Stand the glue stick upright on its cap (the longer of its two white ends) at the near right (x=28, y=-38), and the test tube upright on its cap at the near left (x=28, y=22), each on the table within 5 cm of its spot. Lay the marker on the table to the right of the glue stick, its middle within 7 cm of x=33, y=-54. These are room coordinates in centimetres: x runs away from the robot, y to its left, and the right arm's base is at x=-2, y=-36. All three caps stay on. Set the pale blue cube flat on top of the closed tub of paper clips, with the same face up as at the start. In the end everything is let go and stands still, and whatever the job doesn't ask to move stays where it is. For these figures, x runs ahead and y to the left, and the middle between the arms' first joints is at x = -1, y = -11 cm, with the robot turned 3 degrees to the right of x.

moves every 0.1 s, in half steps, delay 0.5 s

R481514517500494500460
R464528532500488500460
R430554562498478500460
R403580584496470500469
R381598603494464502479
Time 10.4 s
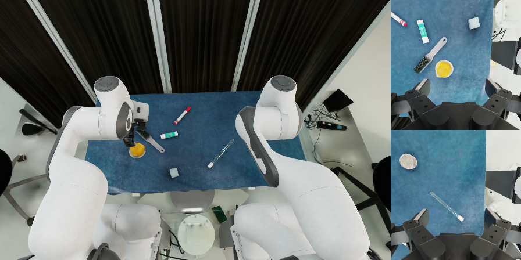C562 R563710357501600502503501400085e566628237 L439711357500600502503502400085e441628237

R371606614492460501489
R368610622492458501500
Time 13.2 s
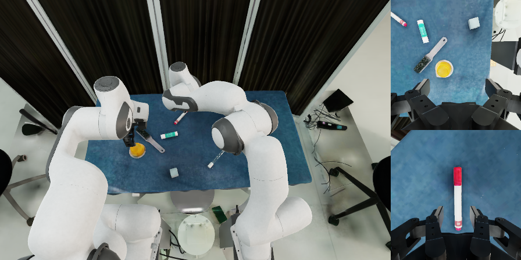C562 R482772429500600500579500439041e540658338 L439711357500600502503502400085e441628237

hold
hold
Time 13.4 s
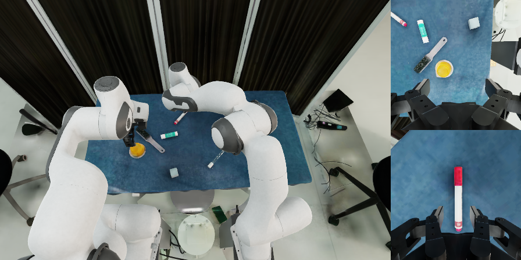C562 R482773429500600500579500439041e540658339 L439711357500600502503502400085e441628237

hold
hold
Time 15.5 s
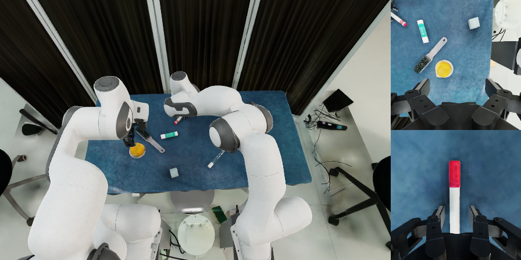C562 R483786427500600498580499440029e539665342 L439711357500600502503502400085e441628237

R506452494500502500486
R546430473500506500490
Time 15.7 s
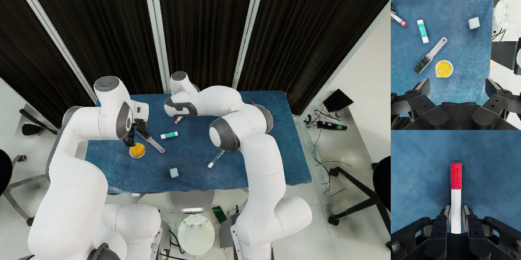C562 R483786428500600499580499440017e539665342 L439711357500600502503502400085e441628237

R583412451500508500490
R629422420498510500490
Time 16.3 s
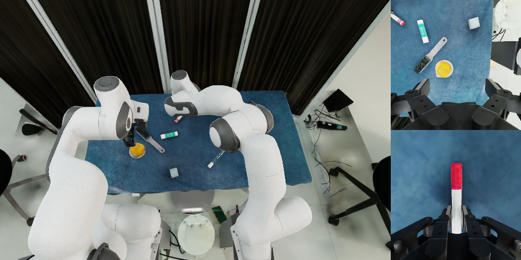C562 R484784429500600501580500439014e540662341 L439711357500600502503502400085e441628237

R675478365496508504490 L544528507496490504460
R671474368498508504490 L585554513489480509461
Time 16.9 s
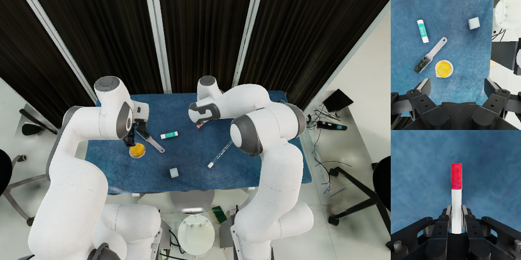C562 R519778414501600501574500432014e554642329 L440711357500600502503502400077e441628238

R664480378500508502490 L660604534483462515500
R660480380500508504490 L660602536483462515500
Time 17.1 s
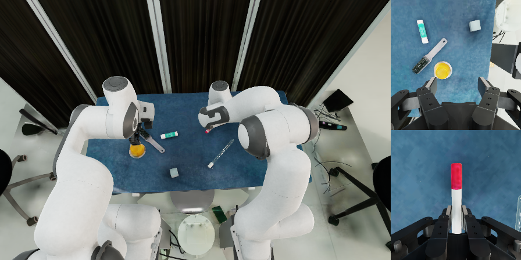C562 R532778406501600500572499430014e559637325 L445714358497600500508500400059e442626240

R660480382500508504490 L662602538483462517500
R657482386502506504490 L658604540483462521500
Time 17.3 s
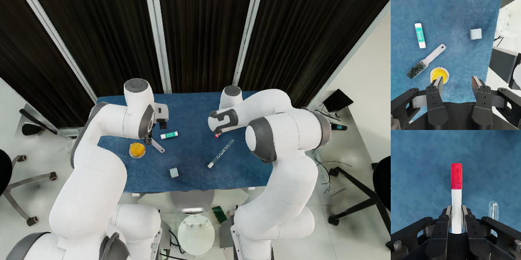C562 R545778399501600500570499428014e563634320 L455721358493600497516498401044e444624247

R657484388502506502490 L660606542485462521500
R649492391502506502490 L660608540485462523500
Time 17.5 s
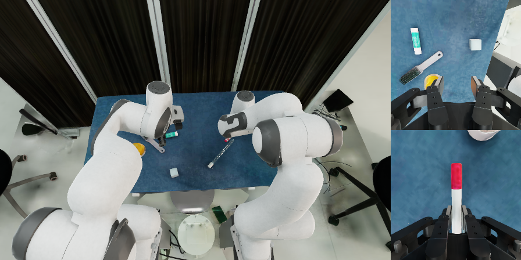C562 R558777392501600500568499427014e566630315 L466728359489599493525496403043e446622256

R639502397500506502490 L658610538482462525500
R591528424 L656608536482462527500
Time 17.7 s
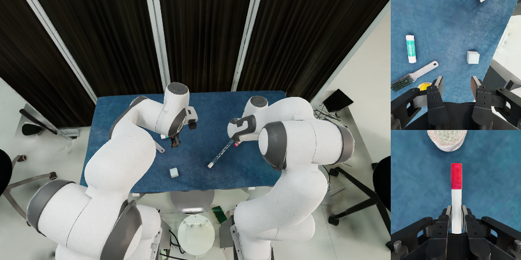C562 R570777385501600499566499425014e569628310 L478735361486598488534493406043e449620268

R547550449 L658608538484462529500
R508554472 L652606540486464529500
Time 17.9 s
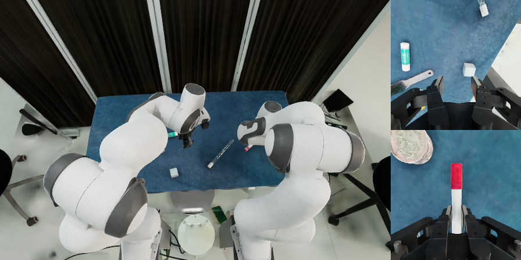C562 R583777378501600499564499423014e572626306 L489741363482597484543493410043e451621281

R491552483 L644604539488466531500
R489536489 L616588535490472527500
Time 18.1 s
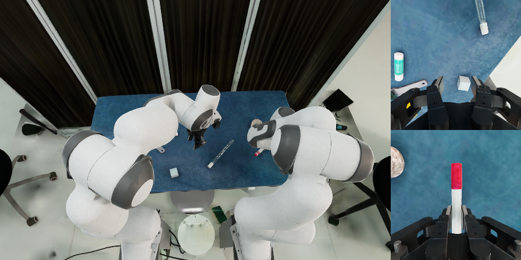C562 R596777371501600500562499421014e575625303 L501749365479596480551493414043e453624296

R491520491 L592572534493478524500
R492508496 L554544527495486518500
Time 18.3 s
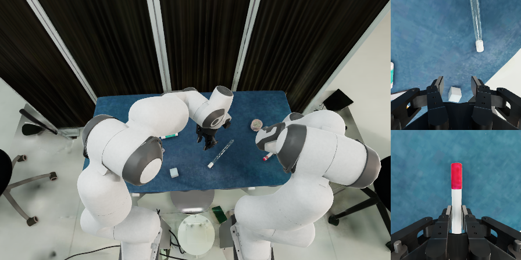C562 R606778365502600500560499420014e578626303 L516757366476593473561493421043e459633313

R494502498 L527522524497492514500
R494502498 L507506518499496510500
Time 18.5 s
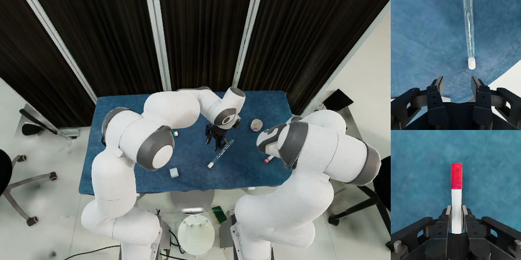C562 R606781364502600500560499420014e579627305 L524763367473592470566494425043e464640321

R494502498 L497498514501498508500
R494502498 L493496510501498508500
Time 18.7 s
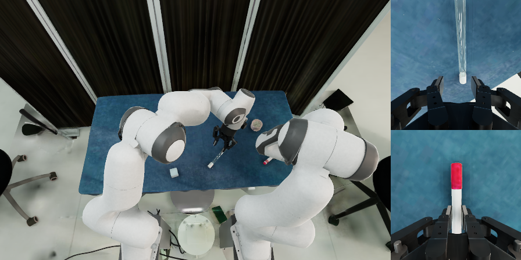C562 R606784363502600500561499420014e580628308 L533769369471589465571496430043e471649328

R496502496 L494498506501500508500
R500502494 L496500502
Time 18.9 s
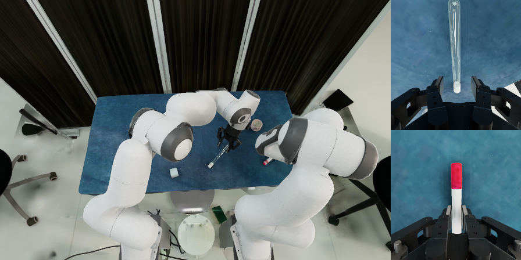C562 R606785363502600500561499420014e580628308 L538773370469588463574497432043e475656331

R502502494 L500504500
R502500494 L500504498
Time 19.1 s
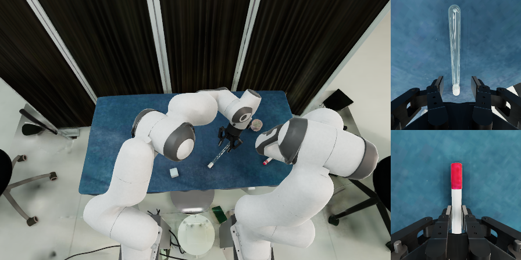C562 R605785363501600500561499421014e580628308 L539774371469587462574497433043e476658332

hold
hold
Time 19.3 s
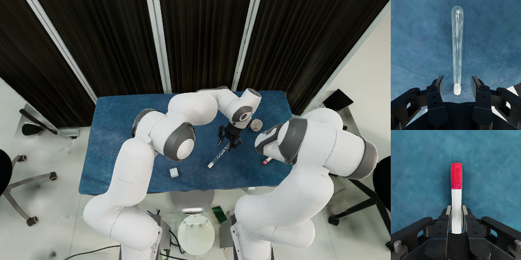C562 R605785364501600500561500421014e580628308 L539773372468587462575499434043e477658332

hold
hold
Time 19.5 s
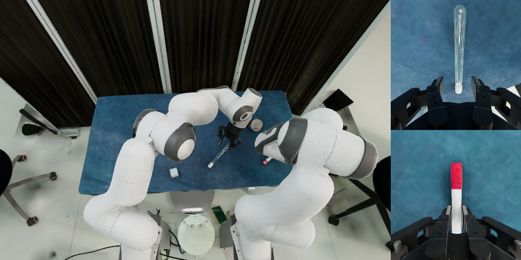C562 R605785363500600500561500421014e580628308 L538773372467587463575500433043e477658332

hold
hold
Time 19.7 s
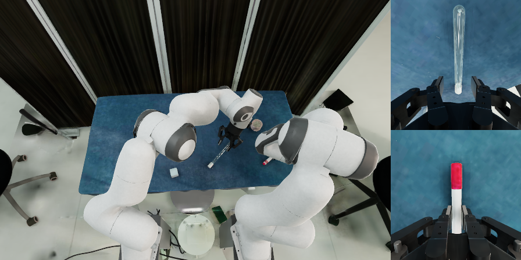C562 R605785363500600500561500421014e580628308 L539773372466586463574501433043e478659332

hold
hold
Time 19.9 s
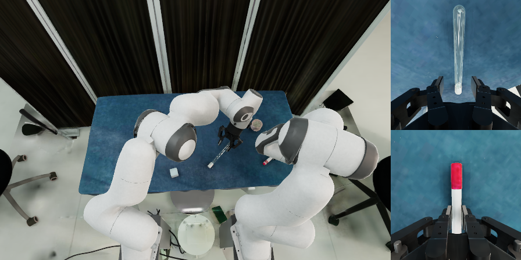C562 R605785363500600500561500421014e580628308 L538774372466586463575501433043e478659332

hold
L495514492
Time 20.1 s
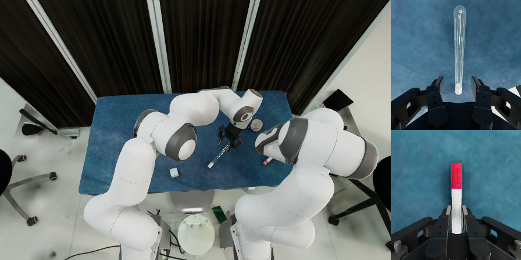C562 R605785363500600500561500421014e580628308 L538773372466586463575501433043e478659332

L491528485
L485546477
L482562473
L482564475
L483560479
L487544485
L493532490
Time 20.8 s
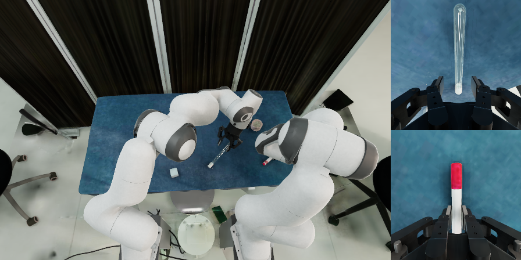C562 R605785363500600499561500421014e580628308 L538774371465586462574501433043e478659332

L496522494
L498516498504498496500
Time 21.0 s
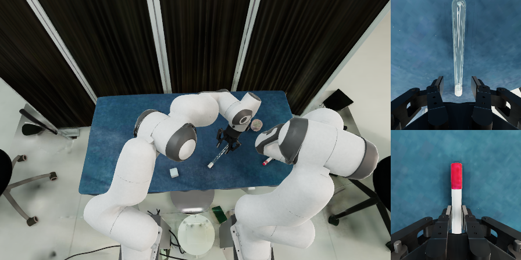C562 R605785363500600499561500421014e580628308 L536778369465586462574501433043e478660332

L500512500504498496500
L500510500
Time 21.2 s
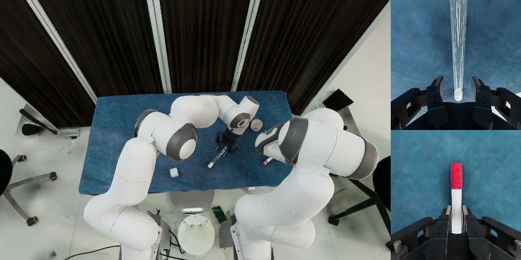C562 R605785363500600499561500421014e580628308 L535782367465585461574500433043e478660333

L500510500
L500510500
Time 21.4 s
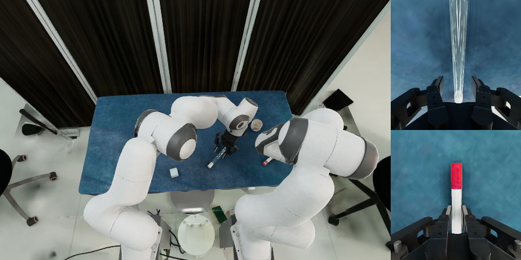C562 R605785363500600499561500421014e580628308 L534784367465585461574500433043e478660333

L498508498502500496460
L496504498502500498460
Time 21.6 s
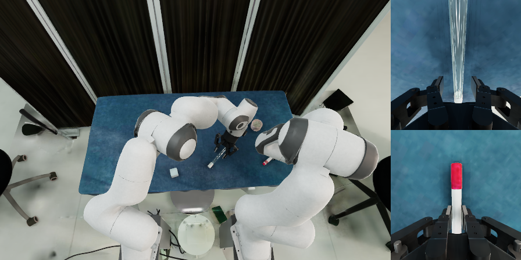C562 R605785363500600500561500421014e580628308 L534784366465585461574500433043e478660333

R500504500 L496500500502500498460
R500508500 L498496500500500500469
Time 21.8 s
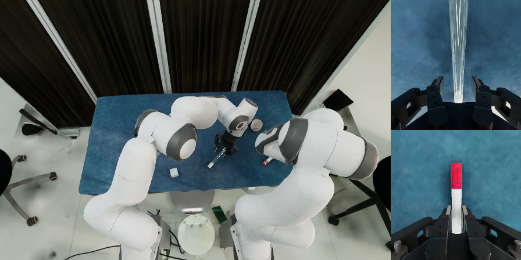C562 R605785363500600500561500421014e580628308 L534784366465585462574500433043e478660333

R500512502 L500496496500500500478
R500516502 L502496496500500500484
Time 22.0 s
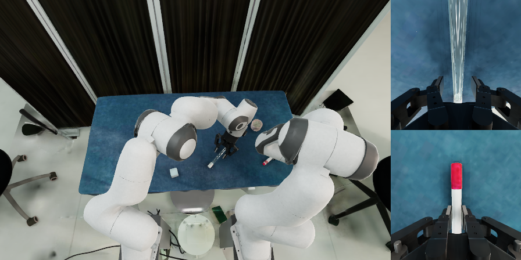C562 R605785363500600500561500421014e580628308 L535785366466586462574500433042e478660333

R500518502502502500528 L502470496500500500484
R500520504502502500528 L502446498500500500484
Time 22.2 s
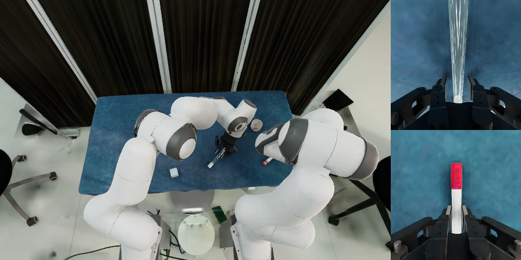C562 R605785363500600499561500421014e580628308 L534786366466586463574500433026e477660333

R502518504502502500528 L500406498
R502518506502500500518 L496374494
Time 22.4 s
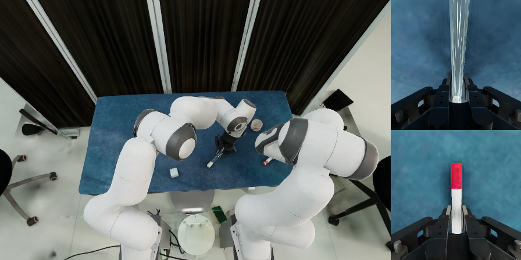C562 R605785363500600499561500421014e580628308 L534786367466587463574500433016e477660333

R501490508502500500509 L461366482495506486490
R503464508 L426372473492512471490
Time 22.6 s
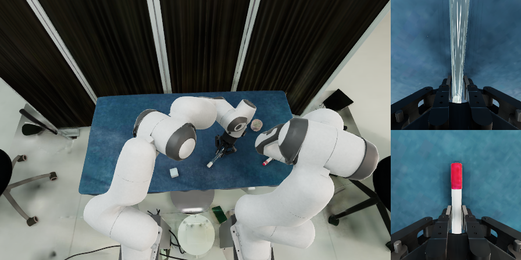C562 R605785362500600499561499421014e580628308 L534786367466587463574500433016e477660333

R477434515502504502508 L374408460491520453490
R449410521500506506508 L338440456494524441490
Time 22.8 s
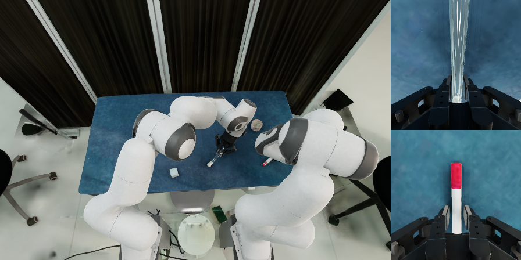C562 R605785362500600499561499421028e580628308 L534783367467587464574501433016e477658332

R400422532499510512506 L315466448498528434490
R359442541499514518500 L307478442502530432490
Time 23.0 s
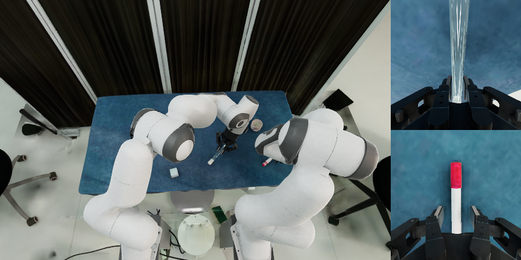C562 R605785362500600499561499421042e580628308 L535775368467588465574501433016e475654329

R331472545497516520500 L315480440508530432490
R374492532495512514500 L371482454511524451490
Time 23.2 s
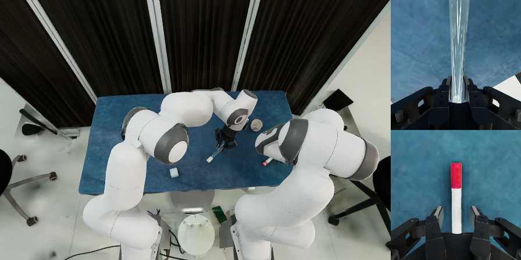C562 R605784362500600499561499421043e580627306 L531766367472589465572495430016e469646325

R376504534493512516500 L384478459515524453490
R426506527495510512500 L434480472514520465490
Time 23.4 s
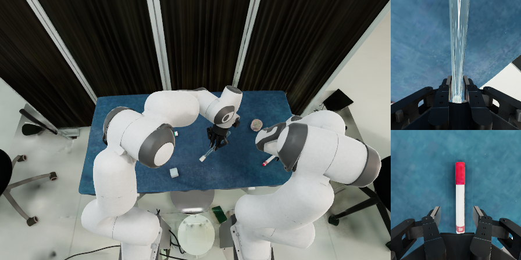C562 R602778364498600498560500420050e577625302 L521762365484592464566483427016e460637318

R405508540495512514500 L419478475515522457490
R430510536495510510500 L443480486512518467490
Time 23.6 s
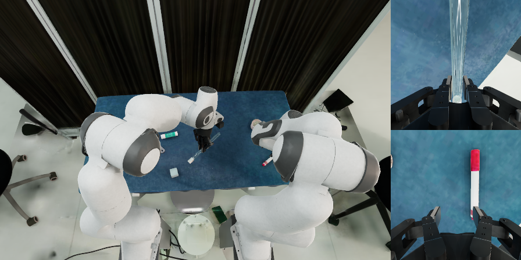C562 R591773367493600499557503418050e573623297 L506762362499593463557471423016e453629309

R397512544493512514500 L415480483515522455490
R368514552491516517500 L391478479519526445490
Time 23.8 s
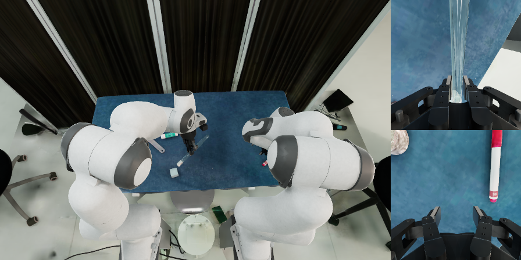C562 R578772369488599497555504417050e570623297 L491761358511593465547464419016e449624298

R338516560489518521500 L365474473522528433490
R322518565489518523500 L348470466527530428490
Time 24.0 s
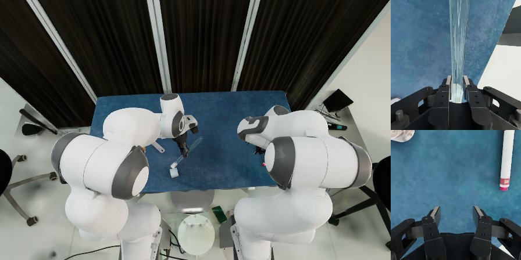C562 R573772370486599497554505416050e569623297 L487761356516593467542463417016e448623293

R317518569488518525500 L348466468529530426490
R319520569486518525500 L353466473533528424490
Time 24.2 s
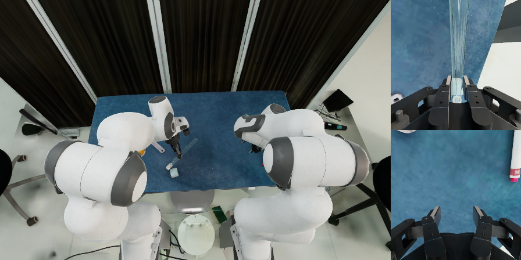C562 R566771372483598496551506414050e567623298 L479760354524592469534462414016e447621288

R321522569486518525500 L357466479535526424490
R323522569484518525500 L355470483539526426490
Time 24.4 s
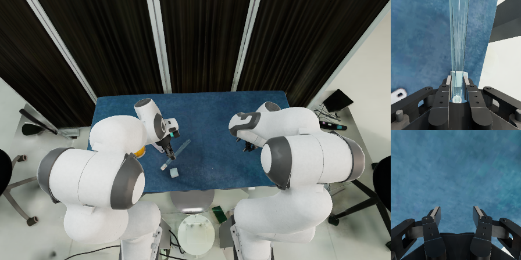C562 R555771375478597495547506412050e566624300 L468760351534589471523462410016e445621285

R321524571484518525500 L344474488539526428490
R319524571482520525500 L352498495536524434490
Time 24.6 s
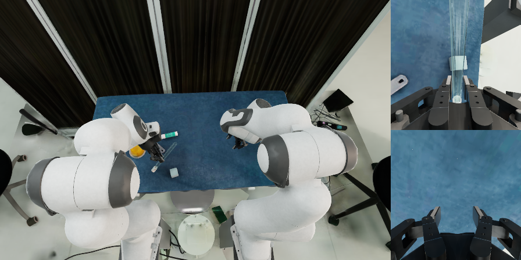C562 R545771377474596494545507411050e565625303 L458760348544586473514463408016e442620283

R317524571482520525500 L360520499532522442490
R321524569482518525500 L405550508521518459490
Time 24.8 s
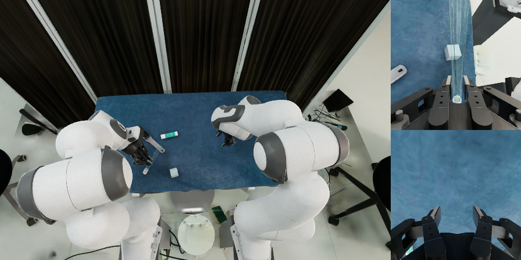C562 R532770381468595493541507409050e563627307 L445758344557579476503469405016e438620283

R327524569483518523500 L447568517512516473490
R358524561485514521500 L479560521505514482490
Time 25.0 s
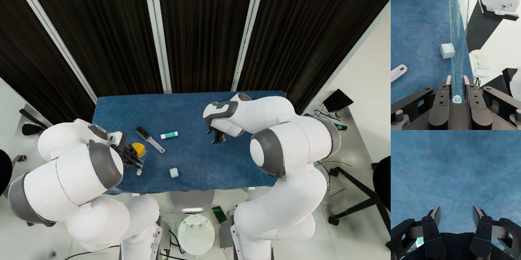C562 R519770384463592492537507407050e561629312 L435755341569570481494479402016e433621285

R384524555487512517500 L493544524503512486490
R427524542491510511500 L492522528505508490490
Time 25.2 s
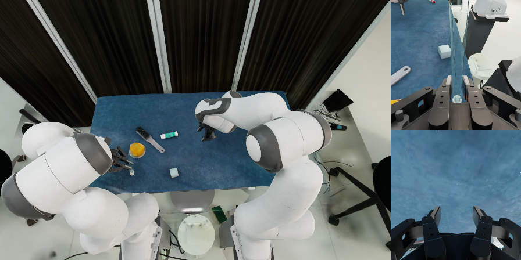C562 R503770389456589490532505405050e559633318 L422755338579559485487493401016e424624292

R460522532494508508500 L490508527506506492490
R479518523496506506500 L490500527506504494490
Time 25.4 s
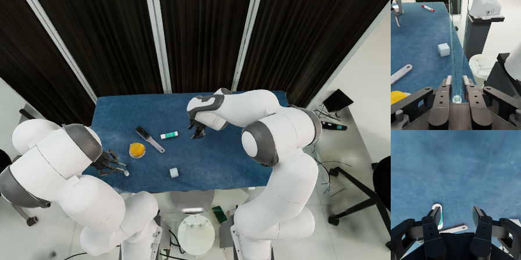C562 R493770391452587489530504405050e557636322 L417758337582555486486497401016e419627297

R487514517496506504500 L492498528506502494490
R489512515498504504500 L494496526506502494490
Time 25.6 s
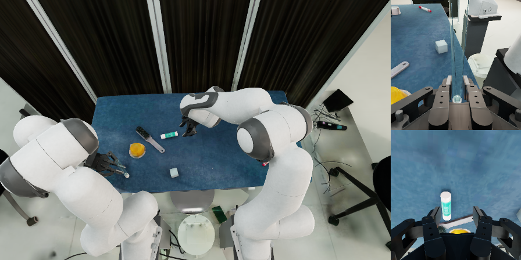C562 R483771394448585487527502404050e555639326 L416763336583553484483497402016e415630303

R489512515498504504500 L494498524506502494490
R491512511 L497498522504502494490
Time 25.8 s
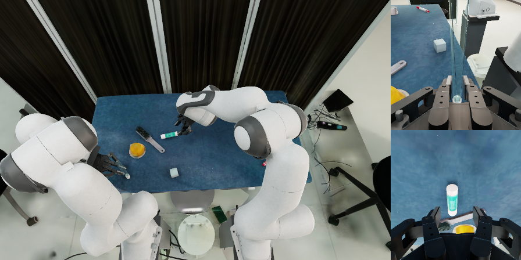C562 R478772396446583487526501403050e554642329 L416765336584552482481496402016e413632305

R493512510 L499498516502502494490
R496508506 L499500510
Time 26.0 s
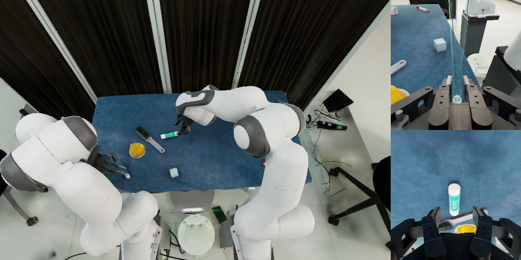C562 R477772397446583486525501403050e554643330 L416765337584552482481496402016e413632306

R498502504
hold
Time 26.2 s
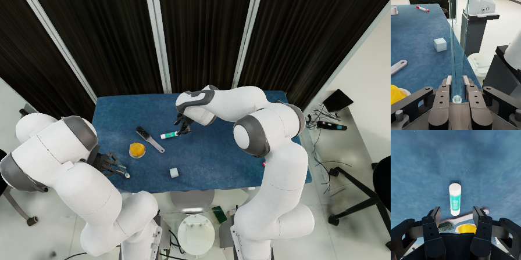C562 R477772398445583487525501403050e554643330 L415765337584552482481497402016e413632306

R502496500
R502496498 L500496496
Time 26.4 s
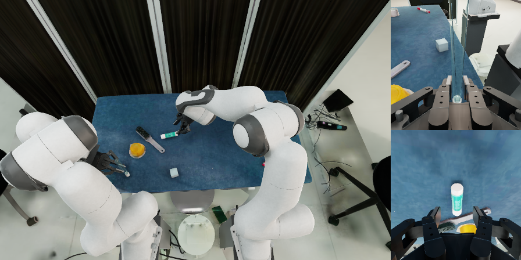C562 R476773398444582487524500403050e554644331 L415765339584551483480499402016e413633307

R502496496 L500496498
R504496496 L500496498
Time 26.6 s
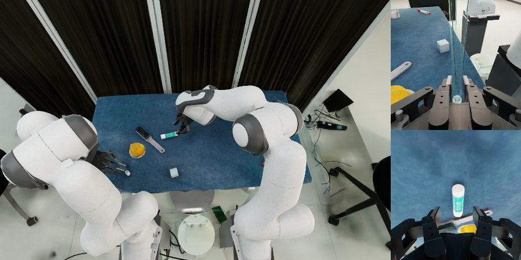C562 R476774399444582486523500403050e554645332 L415765340585550482480499402016e412633308

R504498498 L500496498
R506498498 L500496498
